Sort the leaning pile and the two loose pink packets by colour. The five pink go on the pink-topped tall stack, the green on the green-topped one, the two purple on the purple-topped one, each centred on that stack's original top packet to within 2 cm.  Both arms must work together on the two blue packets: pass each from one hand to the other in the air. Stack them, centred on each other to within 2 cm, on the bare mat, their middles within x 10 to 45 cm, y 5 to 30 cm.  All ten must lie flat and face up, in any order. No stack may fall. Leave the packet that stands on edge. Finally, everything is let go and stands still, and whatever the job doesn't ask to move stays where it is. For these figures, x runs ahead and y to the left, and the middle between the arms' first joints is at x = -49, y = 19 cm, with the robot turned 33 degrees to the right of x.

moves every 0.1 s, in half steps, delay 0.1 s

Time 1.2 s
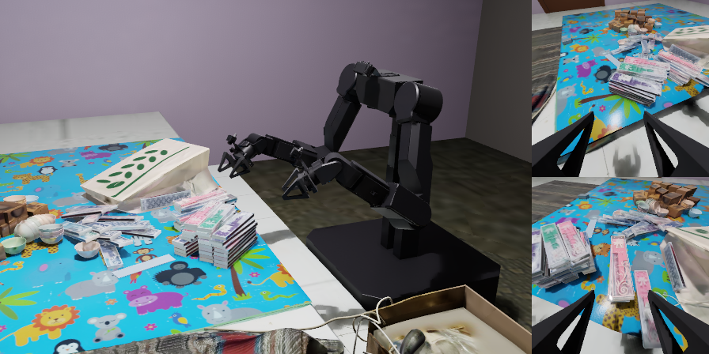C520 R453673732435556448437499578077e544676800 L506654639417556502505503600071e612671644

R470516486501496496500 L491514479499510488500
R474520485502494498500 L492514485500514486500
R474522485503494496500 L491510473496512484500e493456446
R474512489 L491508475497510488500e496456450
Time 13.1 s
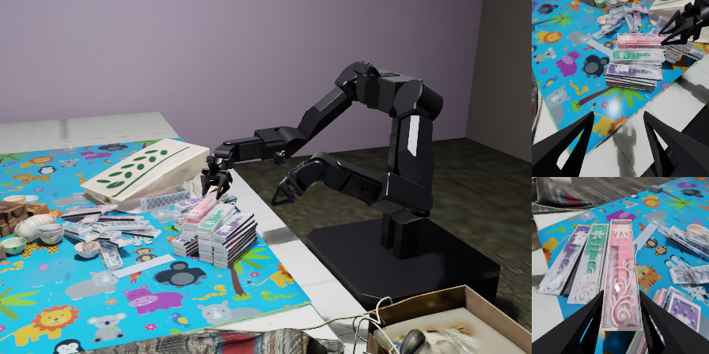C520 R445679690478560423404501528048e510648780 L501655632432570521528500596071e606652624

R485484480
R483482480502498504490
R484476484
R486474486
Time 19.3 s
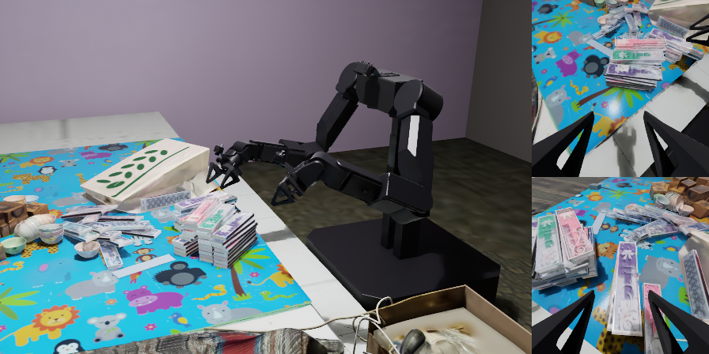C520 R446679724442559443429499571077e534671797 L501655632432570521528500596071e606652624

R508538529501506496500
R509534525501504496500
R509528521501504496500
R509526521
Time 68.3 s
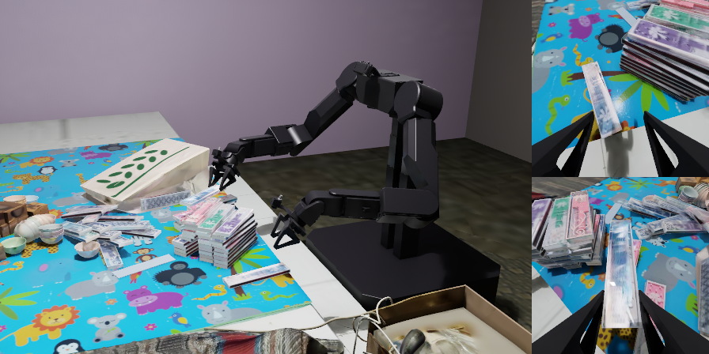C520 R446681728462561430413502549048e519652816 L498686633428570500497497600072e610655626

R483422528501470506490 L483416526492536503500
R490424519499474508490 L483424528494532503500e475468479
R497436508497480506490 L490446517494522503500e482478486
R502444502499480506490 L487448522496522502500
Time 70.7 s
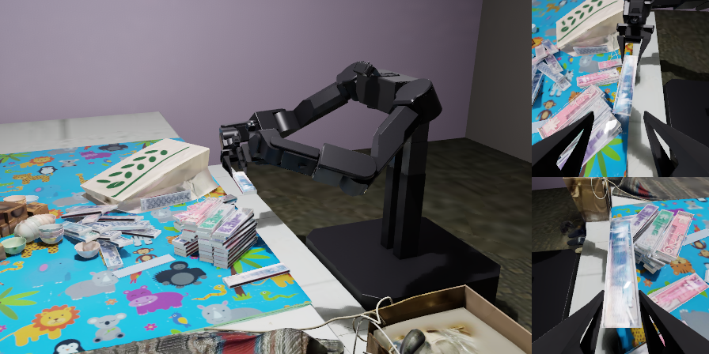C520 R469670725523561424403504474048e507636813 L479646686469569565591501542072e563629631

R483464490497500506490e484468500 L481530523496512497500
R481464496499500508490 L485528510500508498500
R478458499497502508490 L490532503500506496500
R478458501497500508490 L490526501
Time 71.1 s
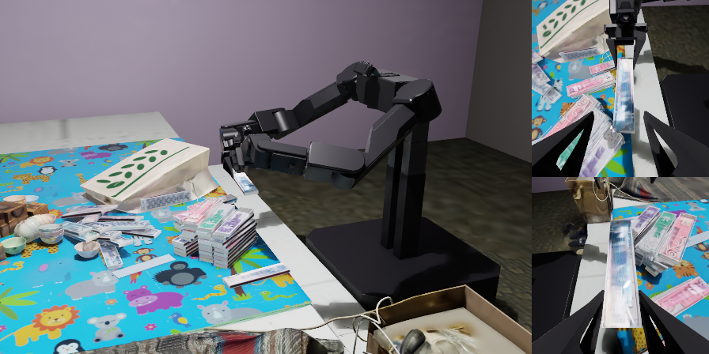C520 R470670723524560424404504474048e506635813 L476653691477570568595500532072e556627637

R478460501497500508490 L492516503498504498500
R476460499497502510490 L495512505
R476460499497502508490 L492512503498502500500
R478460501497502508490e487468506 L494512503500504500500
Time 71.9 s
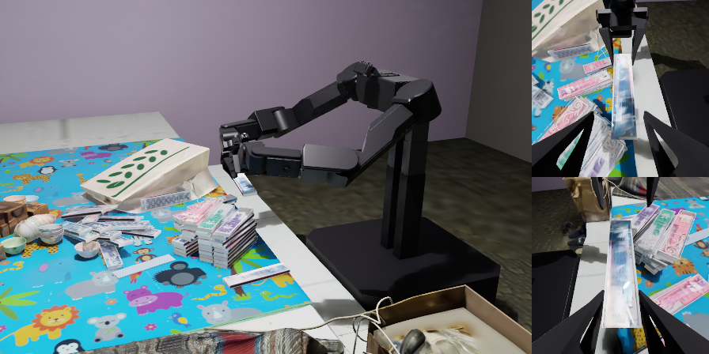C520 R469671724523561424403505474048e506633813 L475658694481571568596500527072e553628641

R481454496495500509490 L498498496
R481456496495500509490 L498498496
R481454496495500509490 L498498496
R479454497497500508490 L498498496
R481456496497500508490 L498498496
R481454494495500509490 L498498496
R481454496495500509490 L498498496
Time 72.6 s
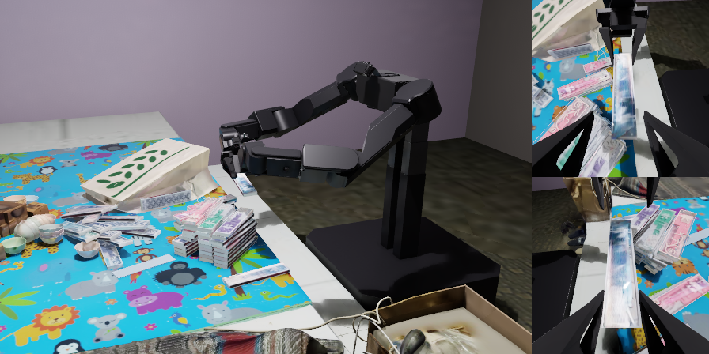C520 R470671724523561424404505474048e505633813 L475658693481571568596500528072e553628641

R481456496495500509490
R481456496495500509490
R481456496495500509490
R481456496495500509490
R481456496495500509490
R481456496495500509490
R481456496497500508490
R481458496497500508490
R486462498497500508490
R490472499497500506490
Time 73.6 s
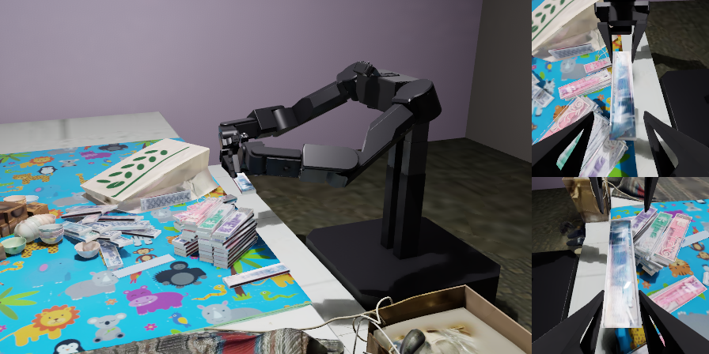C520 R468669724522561424403503474048e505632813 L475658693481571568596500528072e553627641

R490472499497500504490
R490474499
R488476499
R488474499
R488476499
R488474499
R488474499 L502514498500502500508
R488474499 L504524498500500500508
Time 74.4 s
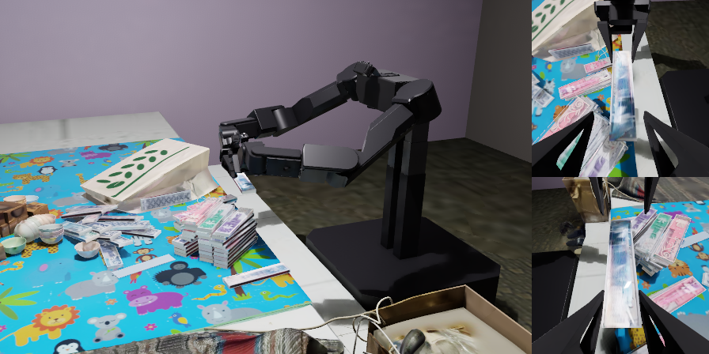C520 R469669723522561424403503474048e505632813 L475659693481571568596501527075e553628641

R488474499 L504528500502498498505
R488474499 L509526505
R488474499 L507526507
R488474499 L505524507
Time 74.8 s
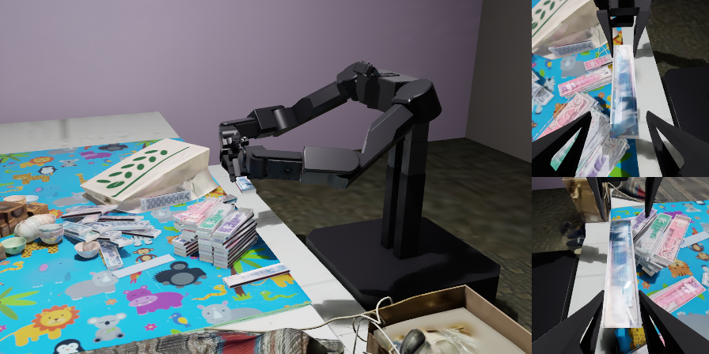C520 R468668723522561424403503474048e505632813 L475662692480571567596501528079e553629641

R490478501 L503522510
R494486501 L505524509e500500500
R500494498 L505522509e500496498
R500494498 L508526499
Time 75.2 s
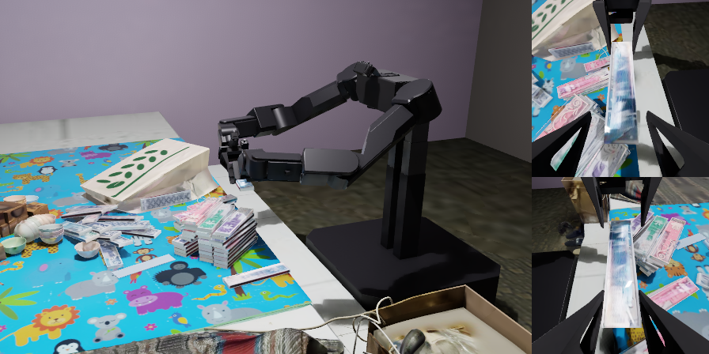C520 R467666724521561423403501475048e505631814 L475664693480569569596501528079e553630641

R500494498 L503512494
R500494498 L503508494
R500494498 L503506494
R500494498 L503506496
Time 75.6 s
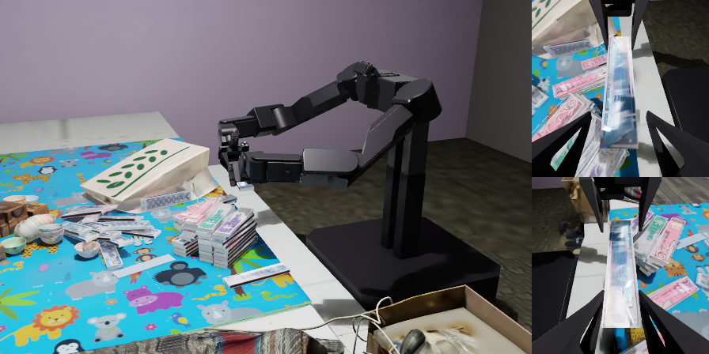C520 R467666724521561423403501475048e505631814 L475666693480570569596500527079e553630641

R500494498 L503506496
R500494498 L503506496
R500494498 L503506496
R500494498 L504506498
R502496498 L504506498
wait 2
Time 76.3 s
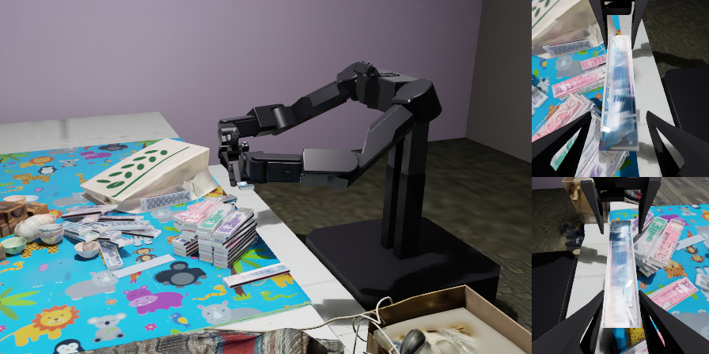C520 R467666723521560423403501474048e504631814 L475666693480570569596500527079e553630641

L502504498
hold
hold
L500502498500500500460
L500502498500500500460
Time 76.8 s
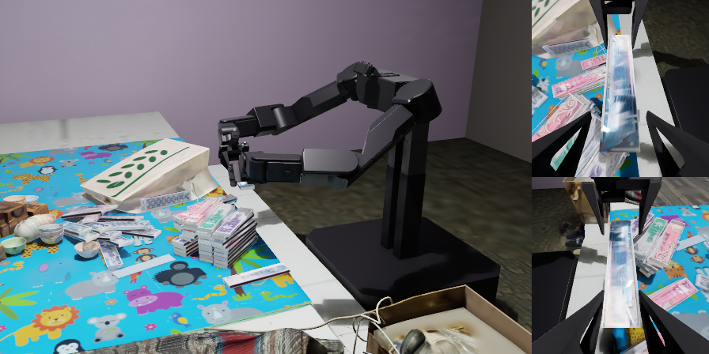C520 R467665723521560423403501474048e504631814 L475666693480570569596500527065e553630641

L500500498500500500470
L500500498500498500488
L500502498500498500488
L502500498500500500488
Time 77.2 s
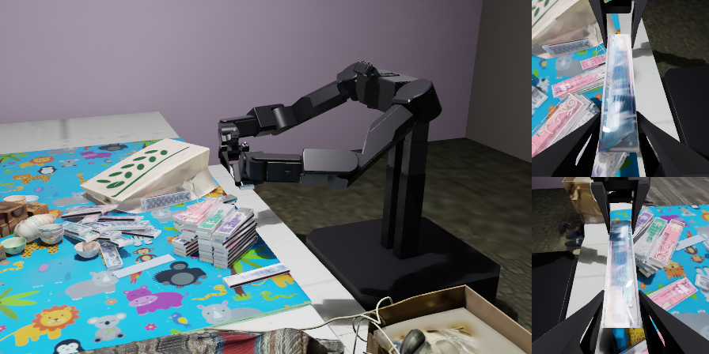C520 R467665723521560423403501474048e504631814 L475666693481570569596500527048e553630641

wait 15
R498502500500500500530
R498502500500500500530
R498502500500500500523
R498502500500500500505 L497498508
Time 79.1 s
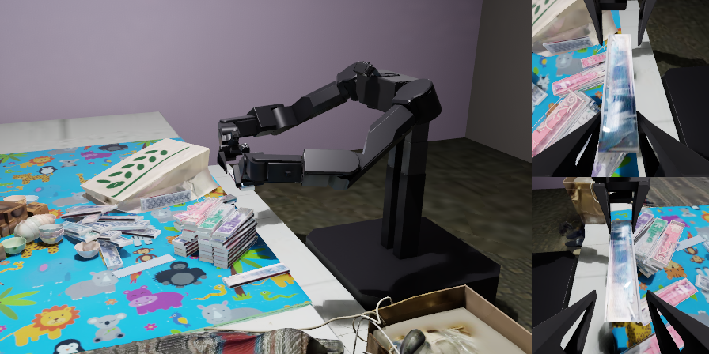C520 R468665723521560423404501474076e504631814 L476666692480570568596500528048e554630641

R496502500 L497496510
R496504500 L497496510
R496502500 L497496510
R494488513 L497496510
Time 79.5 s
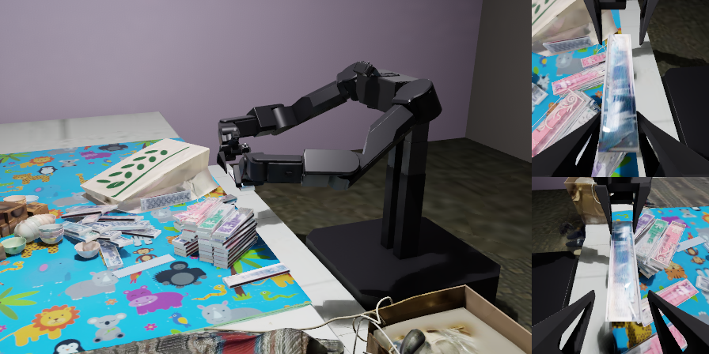C520 R468665723522560423404501473076e504630814 L476666692480570568596500528048e554630641

R489474528 L497496510
R475454523502510502500 L498494482500488502490
R467448508502518504500 L497492456500476502490
R465458490500522504500 L507494431500470502490
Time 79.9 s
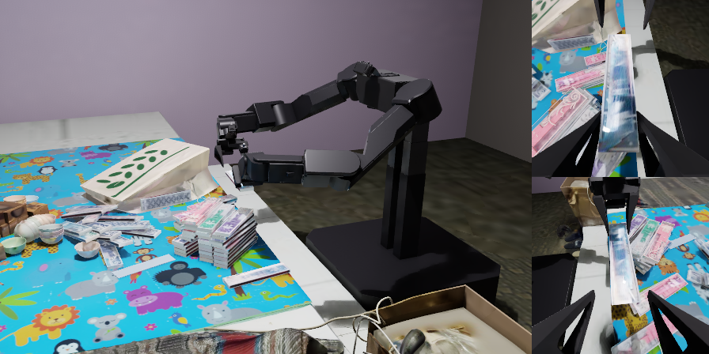C520 R462658727515560422402501482076e504627817 L475667689475571566593500536048e557631638

R462474485500526502500 L507488423500466502490
R473486493500518500500 L505484457500480504490
R469496494498520500500 L505482463503482506490
R451506494498530500500 L502482453502474504490
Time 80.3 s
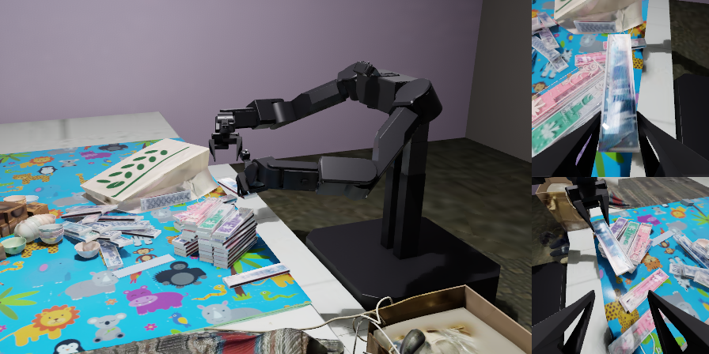C520 R456655725503561421400501496076e504626818 L476667676463572559585499553048e566634631

R467514496500520500500 L508486455500480504490
R483536492500520498500 L511490444500478502490
R473554493502530498500 L506484447500472504490
R497558490499518494500 L507486461500480504490
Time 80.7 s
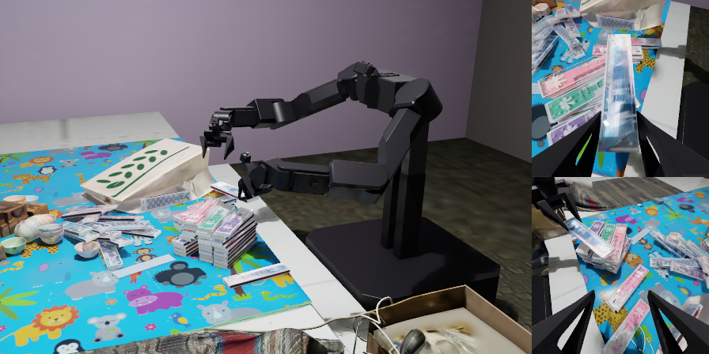C520 R445653726484560421402497517076e504627819 L477666665453571552573499568048e573636627

R512580486501516492500 L512488452500480504490
R506586483501526494500 L507486445500472504490
R516574484501516492500 L508488455499480504490
R528578482499516492500 L514492450498478502490
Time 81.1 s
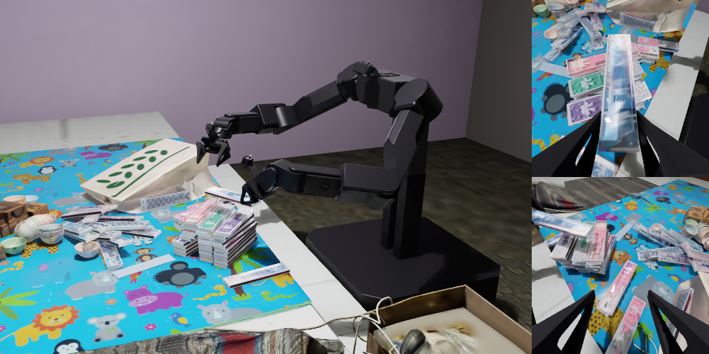C520 R440661727471560425406497535076e507632819 L479666654444571543560499580048e581639624

R518578486500526496500 L509488444500470504490
R531578486501516494500 L511490458500480504490
R540584479501514492500 L514494452498480502490
R528578482499526494500 L511492444500472504490
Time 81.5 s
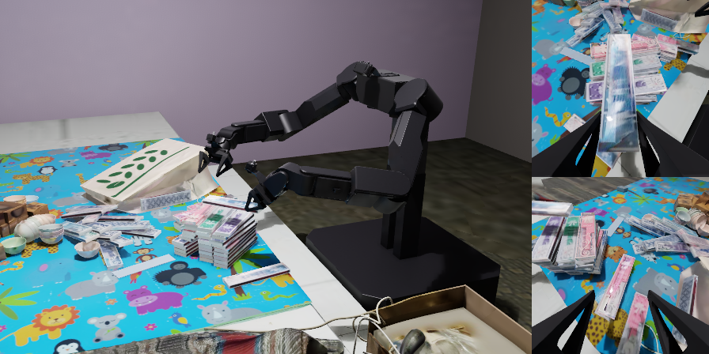C520 R439669726459560431413497550076e510639818 L481666644438571532545499589048e588640621

R536574483499518492500 L513494458500480504490
R542584483499516492500 L518502451498478502490
R529582488500526496500 L515500446499470504490
R537576487499518492500 L515498460500478504490
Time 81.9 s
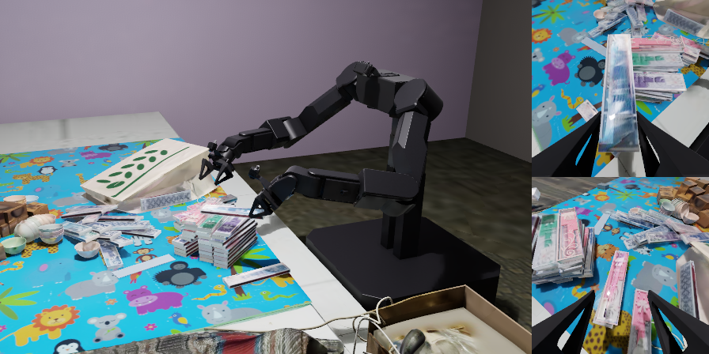C520 R439678726443558442426496568076e514647815 L485668631432571517524500597048e595642620

R542578483499510490500 L521510461500478502490
R527572491499512494500 L523516457500472504490
R526566495501508494500 L522514469500480502490
R530570494503506492500 L525528477498478502490
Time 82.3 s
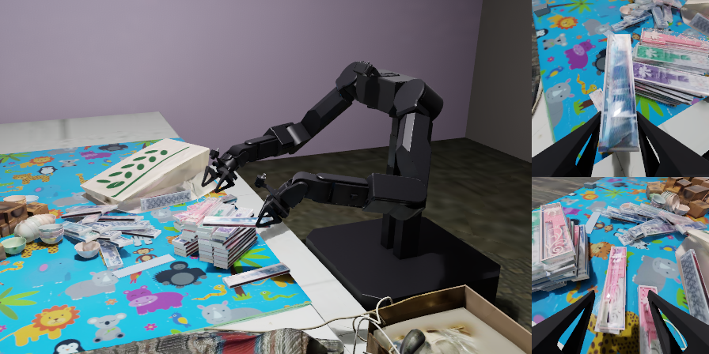C520 R442684723440557444431498572076e517652812 L490673623431572506507499600048e601646621

R523568503503508492500e528538484 L524532479499470504490
R525568503503506492500e527534487 L522530497502482504490
R527566503501504490500 L520542512502482502490
R525560503503504492500 L515542508500472504490
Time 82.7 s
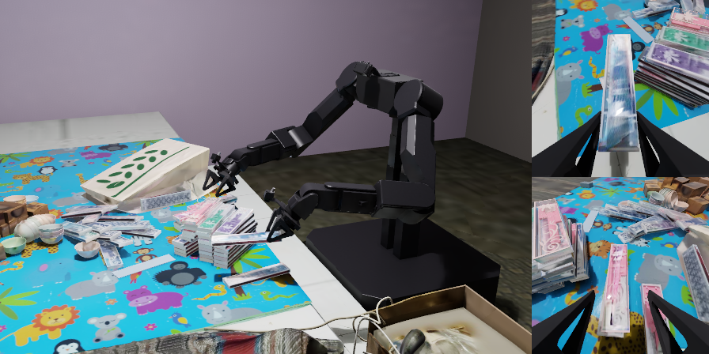C520 R442686723438556446433498574076e519655810 L496681616431572489487502599048e607651623

R523558505505504491500 L507534525505482505490
R526556501505500491500 L503548544506486503490
R526554501503500492500 L502542532503478506490
R525554503503500492500 L500538532505482505490
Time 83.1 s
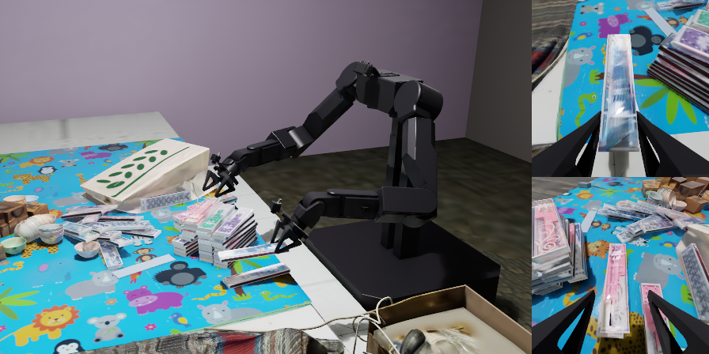C520 R441687724437556446434498575076e519655810 L500690616434571476469503595048e610656628

R525554503505500489500 L496540537506488503490
R525554503505502489500 L491528523503490506490
R525552503503502492500 L490526519504494503490
R526550501503500492500 L496528517504494501490
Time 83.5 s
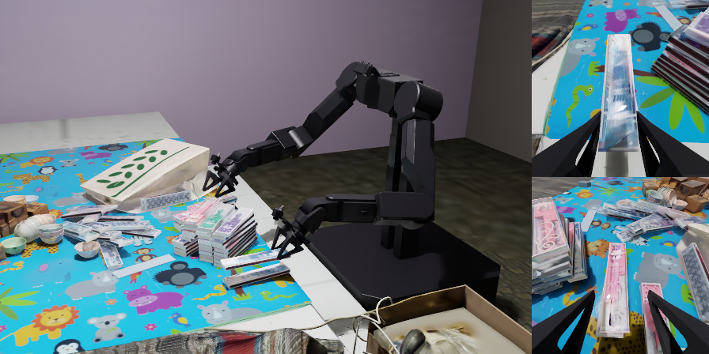C520 R441687724437557447434498575076e519655810 L501695619434570472463502593048e610661632

R526552501503500492500 L498528512504494500490
R526552501503500492500 L496524515504494500490
R526552501503500492500 L494522515504494501490
R526552501503500492500 L492522517504496501490
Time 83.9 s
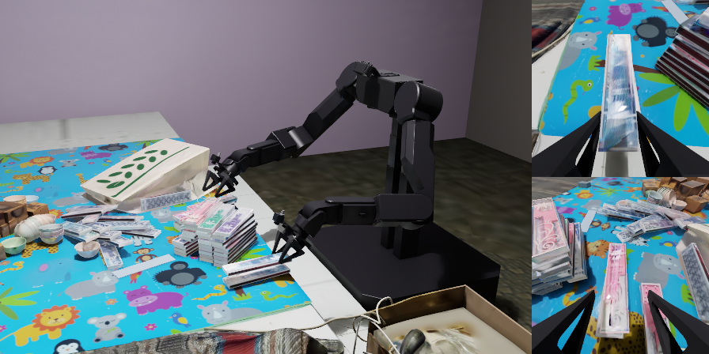C520 R441687724437557447434498575076e519655810 L501699619435570469459502591048e610663634

R526552501503500492500 L496526517504496501490
R527554503505500489500 L494518513
R527554503505500489500 L494514513
R520542502503500494500 L491506511
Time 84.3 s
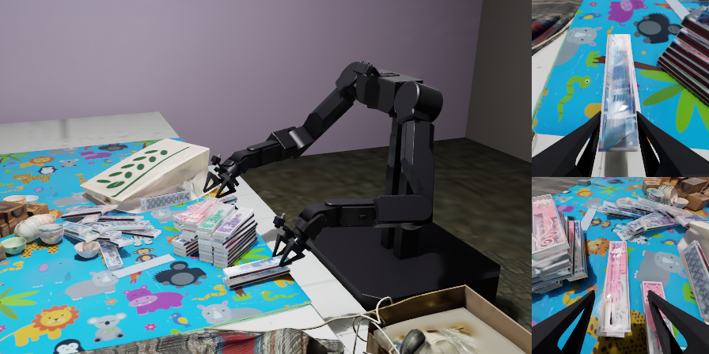C520 R442689724438558447434499575076e520656810 L502701619436570469458502591048e610664635

R514528500 L491504511
R514528500 L492504513
R514528500 L492504513
R514528500 L492504513
R514528500 L492504513
R512526501 L492504513
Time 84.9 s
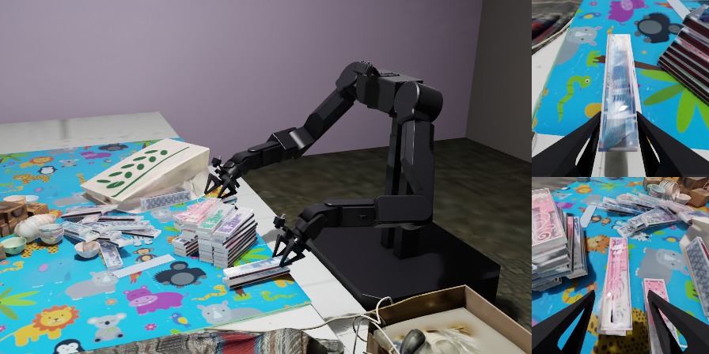C520 R443691724438559447434499575076e520656810 L502701619436570469457501591048e610664635

R506516501 L493504511
R502506502 L496502502
hold
hold
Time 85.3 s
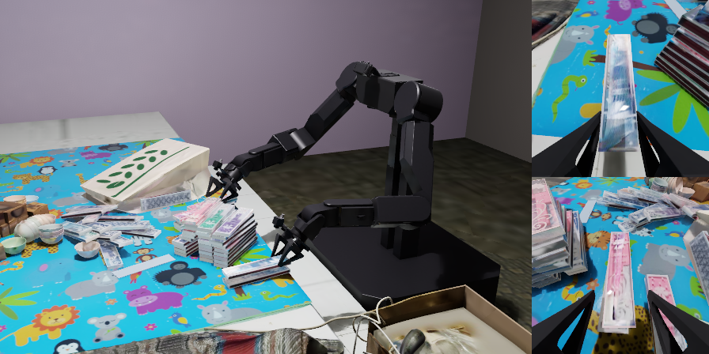C520 R444693724439560448434499575076e521657810 L501702621436570470457500590048e609665636

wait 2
R502512500 L498506502
R502518498 L500512504498500502490
R504524498 L502516504
R506520497 L507516505
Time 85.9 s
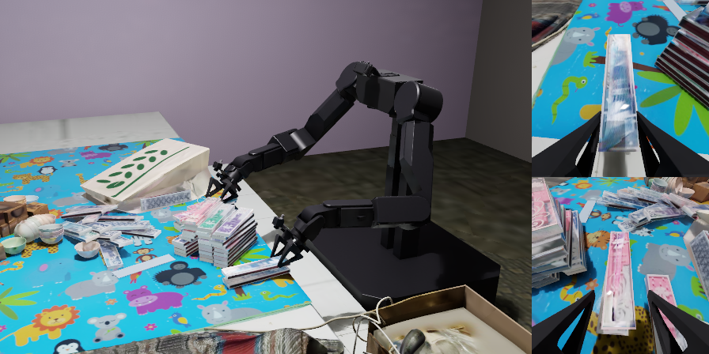C520 R444695724439559448435499576076e521658809 L501703621435569469457500590048e609665637

R506520499 L504514503
R504520500 L500512502
R504522498 L500514504
R504518498 L502514504
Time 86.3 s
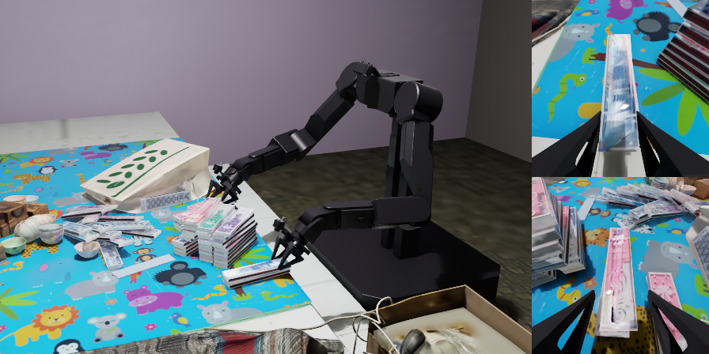C520 R444697724439559448435499576076e522658809 L501705621435569468457500590048e609666638

R504514498 L502510504
R504510500 L502508504
R504508498 L502506504
R504506498 L502506504
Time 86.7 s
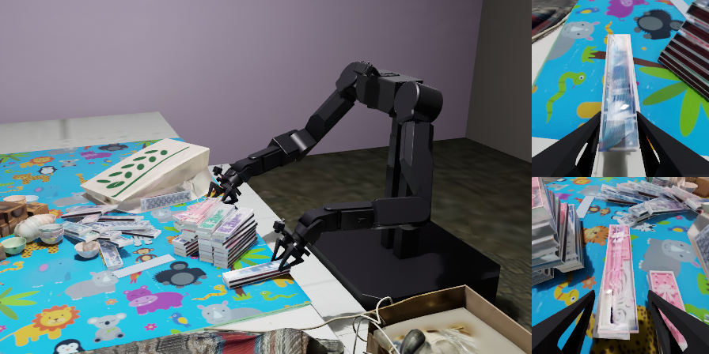C520 R444699724439559448435499576076e522658808 L501706620435569468457500590048e609666638

R504506498 L500504504
R504506498 L500504504
R504506498 L500504504
R504506498 L500502504
R504504498 L500502504
L500502504
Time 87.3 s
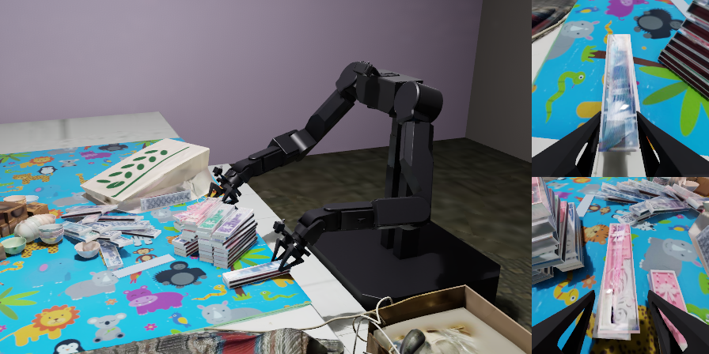C520 R444699724439560448434499575076e522658808 L501706621435569468457500590048e609666638

L500502504
L500502504
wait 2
R500498500500500500460 L500502502498500500525
R500498500500500500460 L500500500498500502525
R500498498500500500472 L500500500500500500519
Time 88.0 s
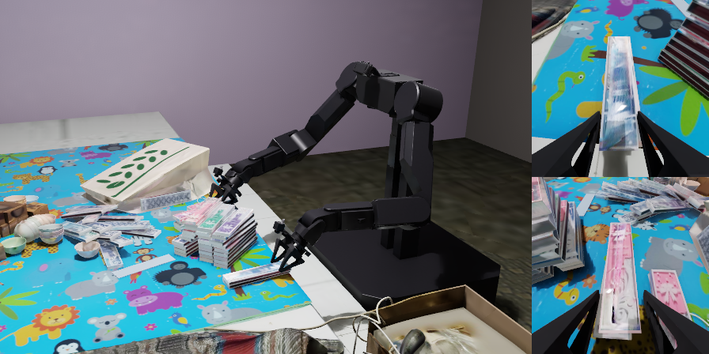C520 R444700724439560448434499575056e522658808 L501706621435569468457501590061e609666638

R500498498500500500488
R500498498500500500488
R500498498500500500488
hold
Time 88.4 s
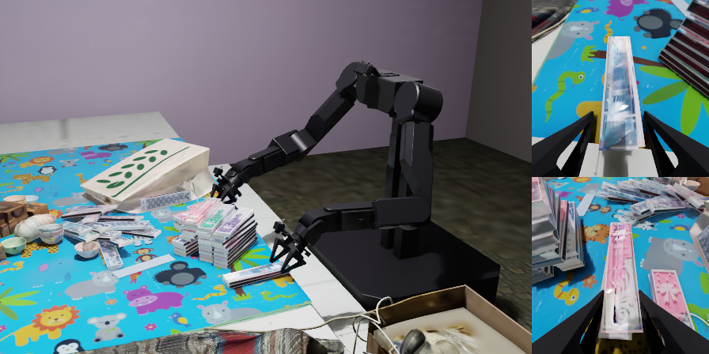C520 R444700724439560448434499575048e522658808 L501706621435569468457501590072e609666638

R487464496 L498464502500508500500
R473430491 L499432504500516500500
R439400479496486502490 L496398500497528504500
R404376472493474507490 L498384486493534507500
R401394494497490510490 L499416476491520507500
